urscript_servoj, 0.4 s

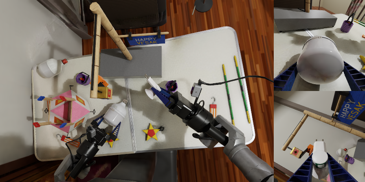R joints -20 -65 60 -90 -35 -63 -8, 366 -151 307, 60 74 30, 45 -1 -89, 32. L joints 31 20 -25 -99 -36 -18 44, 237 92 62, 79 -51 -34, -47 -86 19, 94. Camera 284 -201 903, 11 19 -98, 0 -98 -19
servoj([-0.3434, -1.1355, 1.0488, -1.5694, -0.6161, -1.1027, -0.1427]) # right
rq_move(175) # right
servoj([0.5381, 0.3508, -0.4308, -1.7211, -0.6311, -0.3097, 0.7755]) # left
rq_move(23) # left

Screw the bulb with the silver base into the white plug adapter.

rq_move(255) # right
servoj([0.5716, 0.4830, -0.4842, -1.9453, -0.6115, -0.2427, 0.6900]) # left
rq_move(122) # left
